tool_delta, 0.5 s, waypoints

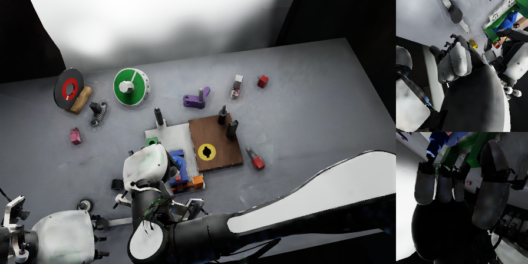R -92 582 135, -35 93 -7, 20 0 -98, 18, tips 44 95 67, 45 51 72, 27 74 4, 40 74 -9, 51 73 -27. L -251 554 -25, 1 72 -69, 86 34 37, 34, tips 35 -103 70, 35 -43 72, 12 -75 5, 24 -77 -10, 38 -77 -26. Camera 640, 0 90 43, 100 0 0

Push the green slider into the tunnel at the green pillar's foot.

R499500498500498498482t500500500i500500500 L500500500500500500506i500500500
